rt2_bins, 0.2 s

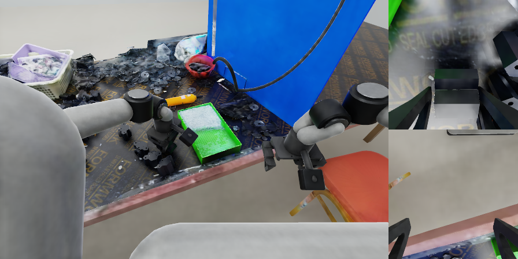R 351 -187 89, 1 -2 -100, 1 100 -2, 90. L 479 149 28, 0 0 -100, -87 50 0, 49. Base. Camera 64 63 537, 69 -1 -72, 0 -100 1

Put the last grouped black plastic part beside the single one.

0 128 128 128 128 128 128 1 128 121 145 126 127 125 118 128 128 128
